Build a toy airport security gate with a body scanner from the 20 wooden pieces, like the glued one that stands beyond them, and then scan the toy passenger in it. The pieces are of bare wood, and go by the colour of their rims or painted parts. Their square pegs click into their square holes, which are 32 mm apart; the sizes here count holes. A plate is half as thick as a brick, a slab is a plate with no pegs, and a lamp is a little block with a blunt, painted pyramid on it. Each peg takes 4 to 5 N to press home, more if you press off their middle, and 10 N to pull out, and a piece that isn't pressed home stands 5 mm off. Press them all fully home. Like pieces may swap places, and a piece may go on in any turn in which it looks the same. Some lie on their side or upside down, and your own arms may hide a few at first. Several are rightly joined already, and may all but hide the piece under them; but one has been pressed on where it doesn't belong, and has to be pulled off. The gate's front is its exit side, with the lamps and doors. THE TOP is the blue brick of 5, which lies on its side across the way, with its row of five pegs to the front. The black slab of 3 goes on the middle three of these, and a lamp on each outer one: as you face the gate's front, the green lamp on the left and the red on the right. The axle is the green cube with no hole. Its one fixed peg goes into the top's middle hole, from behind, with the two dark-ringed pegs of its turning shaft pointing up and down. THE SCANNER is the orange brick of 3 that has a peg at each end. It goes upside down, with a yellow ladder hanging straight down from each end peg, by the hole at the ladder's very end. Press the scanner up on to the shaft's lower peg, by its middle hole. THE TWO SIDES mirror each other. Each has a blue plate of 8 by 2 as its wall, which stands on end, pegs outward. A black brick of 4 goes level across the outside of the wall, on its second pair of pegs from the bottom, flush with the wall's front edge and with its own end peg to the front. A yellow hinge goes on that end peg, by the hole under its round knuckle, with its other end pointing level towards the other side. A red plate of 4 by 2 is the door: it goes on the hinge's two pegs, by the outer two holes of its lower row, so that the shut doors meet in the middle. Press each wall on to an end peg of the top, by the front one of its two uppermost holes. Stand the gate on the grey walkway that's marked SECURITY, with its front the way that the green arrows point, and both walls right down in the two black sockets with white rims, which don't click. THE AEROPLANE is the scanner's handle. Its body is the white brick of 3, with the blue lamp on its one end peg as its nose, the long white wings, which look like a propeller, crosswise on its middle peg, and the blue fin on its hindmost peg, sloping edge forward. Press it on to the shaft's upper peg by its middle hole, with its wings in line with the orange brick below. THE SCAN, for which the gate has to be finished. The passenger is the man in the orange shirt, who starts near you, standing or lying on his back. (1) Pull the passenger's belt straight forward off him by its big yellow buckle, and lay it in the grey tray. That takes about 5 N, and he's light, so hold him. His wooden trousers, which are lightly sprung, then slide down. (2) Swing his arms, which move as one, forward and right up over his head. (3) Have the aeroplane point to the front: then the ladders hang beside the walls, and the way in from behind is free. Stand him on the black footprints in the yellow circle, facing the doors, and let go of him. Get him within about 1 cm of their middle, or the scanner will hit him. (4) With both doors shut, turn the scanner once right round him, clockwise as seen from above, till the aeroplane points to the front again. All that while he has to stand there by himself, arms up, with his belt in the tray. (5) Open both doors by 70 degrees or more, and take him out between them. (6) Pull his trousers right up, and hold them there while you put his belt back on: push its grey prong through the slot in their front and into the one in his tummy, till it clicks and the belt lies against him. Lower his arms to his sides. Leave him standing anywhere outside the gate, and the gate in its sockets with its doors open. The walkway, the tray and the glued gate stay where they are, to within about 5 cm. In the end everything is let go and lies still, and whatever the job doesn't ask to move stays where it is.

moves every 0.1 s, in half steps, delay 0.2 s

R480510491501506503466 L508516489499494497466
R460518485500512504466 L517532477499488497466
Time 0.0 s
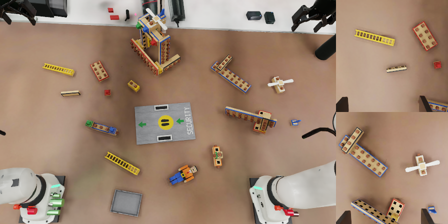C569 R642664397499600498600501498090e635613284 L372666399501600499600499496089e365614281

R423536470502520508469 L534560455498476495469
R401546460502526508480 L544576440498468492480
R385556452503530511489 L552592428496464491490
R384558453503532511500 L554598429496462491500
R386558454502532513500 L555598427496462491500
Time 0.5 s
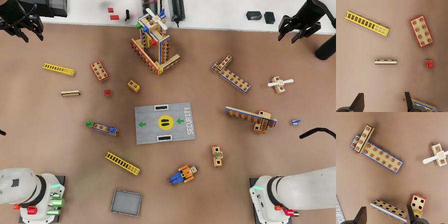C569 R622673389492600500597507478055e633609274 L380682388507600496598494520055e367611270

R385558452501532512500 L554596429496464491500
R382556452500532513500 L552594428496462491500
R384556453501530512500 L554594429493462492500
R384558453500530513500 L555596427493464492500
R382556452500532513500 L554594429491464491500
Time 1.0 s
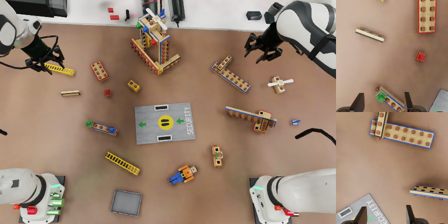C569 R591688377482598503585518451055e632606261 L395707368517598494584489553055e370609256

R386556454497532514500 L553594431490462493500
R386556454497532514500 L553594431490462493500
R383556455497530514500 L563596438490462493500
R383556455497530514500 L566598445489462492500
R382554454495530513500 L567598448488464493500
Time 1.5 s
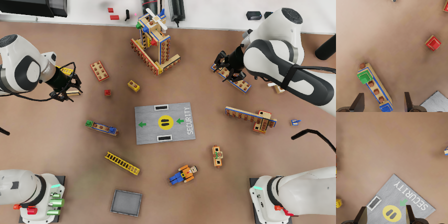C569 R560703364471595507565525428055e629606257 L409732350527596491559491580055e372609252

R384556458492532514500 L564596448486464492500
R382556457492530514500 L544578440489470494500
R384556458494530515500 L526562439491476495500
R382556457493530517500 L512538452495484497500
R382556457491530516500 L509526466496490498500
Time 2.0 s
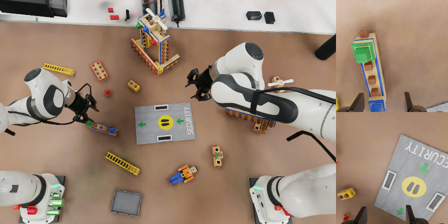C569 R532716353462592510541526413055e624607260 L422753336535593489535498594055e374609259

R381556459490528515500 L506512489
R380554460491528516500 L501504498
R381554459490528518500
R382556457489528517500
R381554459487528516500
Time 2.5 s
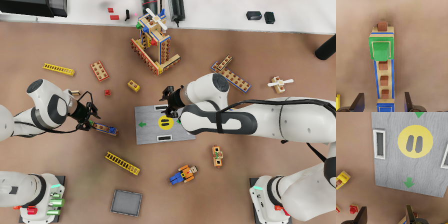C569 R501731340453587513513522403055e610613272 L423758330536593489528500596055e375609259

R378552461489526517500
R380554460489526517500
R382554461486526517500
R395546468487524516500
R408538473490520515500
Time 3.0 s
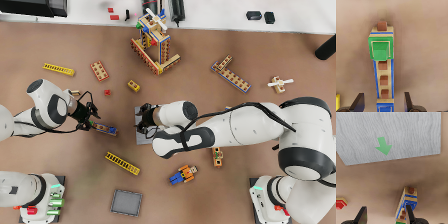C569 R467748326443581516483508402055e588628281 L423758330536593489528500596055e375609259

R437526482493514510500
R457518488494510506500
R480506498
R493500501
hold
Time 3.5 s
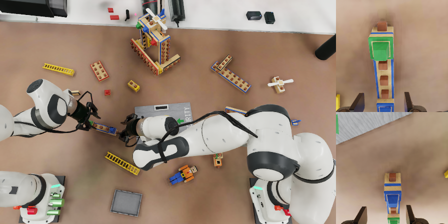C569 R452754321439577518472500404055e576639281 L423758330536592489528500596055e375609259

hold
hold
hold
R488510498 L505516496
R473522499 L510532494
R460536503502500501500 L515548492
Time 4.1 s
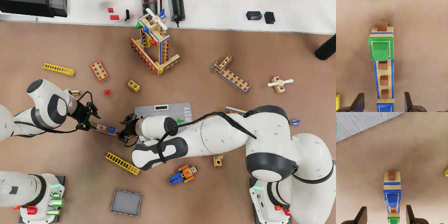C569 R451755321439577518472500404055e574642280 L423759330536592489529500596055e375610262

R456540506 L519550494
R462538511 L519546494
R465534511 L518544496
R472530510 L514536499
R477526508 L512530499
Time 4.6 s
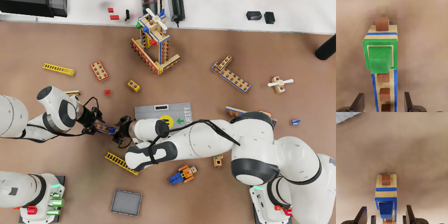C569 R442763322439577518472500404055e568650279 L427770328536592488529501596055e377612273

R488512505 L507514499
R494502503 L504502500
R499498502500500500460 L502496501503498499460
R499500502500500500460 L500498500502498501460
R500502500500500500460 L499500497500500500460
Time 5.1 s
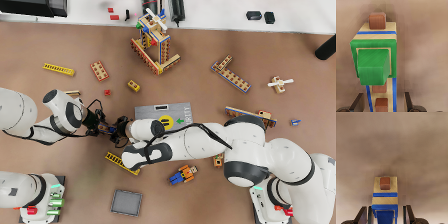C569 R439767323438577518472500404052e565655278 L429774328537592489528500596052e378614280

R500502500500500500460 L498500499500500500460
R500502500500500500468 L499500502500500500468
R500502500500500500469 L499498502500500500468
R500502500500500500469 L499500502500500500468
hold
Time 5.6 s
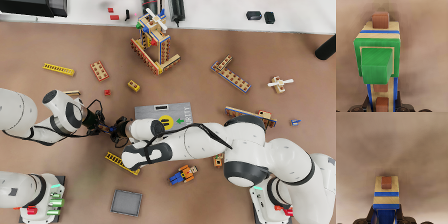C569 R439767323438577518472500404031e565655278 L429775328537592489528500596032e378614280

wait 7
R500496500 L496504498
R500492500 L494508494
R500486500 L494508494
R501482498 L494508494
R501474498 L494508494
R500468500 L494508494
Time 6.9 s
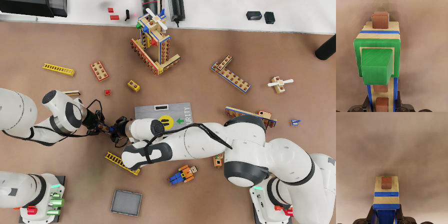C569 R439767323439577518472500404031e565655278 L429775328537592489528500596032e378614280

R498466499 L491508495
R496466500 L491508495
R503480499 L497502496
R503482504 L499500497
R499478502 L500498500
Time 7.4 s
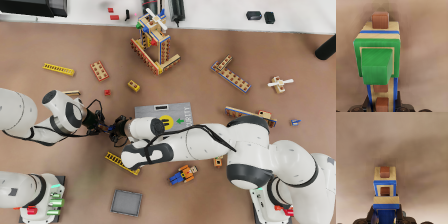C569 R439763323439577518472500404031e566652277 L429775328537592490528500596032e378614280

R498482499 L501498498
R500492500 L502500496
R501494503 L501502494
R499492502 L501502494
R498492504 L501502494
